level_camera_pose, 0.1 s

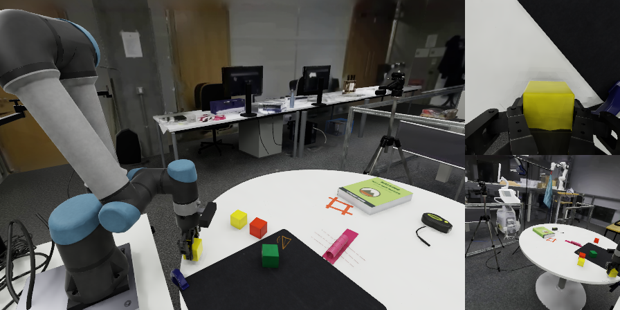R -148 550 566, 0 100 0, -21 0 -98, 48. Camera 590, -1 37 93, 100 3 0
R463638392500600500479500402048

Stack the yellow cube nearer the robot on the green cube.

R463636391500600500479500402008
